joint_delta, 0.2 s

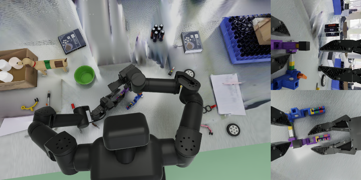R joints -71 -26 87 -109 21 51 89, 406 -4 140, -1 0 -100, 84 54 0, 37. L joints -54 51 -120 -98 49 -33 27, 389 50 60, 68 -68 -29, -71 -71 0, 41. Camera 43 -41 1224, 30 -1 -96, -4 -100 -1

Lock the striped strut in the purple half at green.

R473526528576461340454501 L526491521522494486493501
